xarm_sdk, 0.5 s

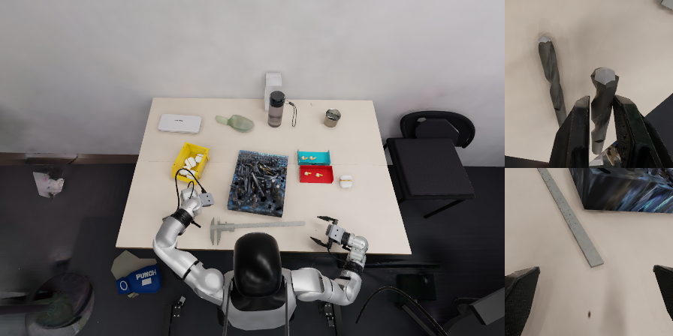R 207 -248 51, 49 80 -35, 87 -44 22, 82. L 285 247 72, -8 15 -99, -93 -36 2, 16. Camera -29 12 1076, 45 -2 -89, -6 -100 -1
right.set_servo_cartesian([207.2, -248.2, 50.6, 148.6, -65.5, 92.2])
right.set_gripper_position(850)
left.set_servo_cartesian([284.8, 247.0, 72.4, 178.9, 9.5, -69.2])
left.set_gripper_position(164)

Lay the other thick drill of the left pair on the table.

right.set_servo_cartesian([207.3, -248.2, 50.7, 148.5, -65.5, 92.3])
left.set_servo_cartesian([281.5, 264.9, 20.6, 179.5, 17.3, -68.5])
left.set_gripper_position(0)
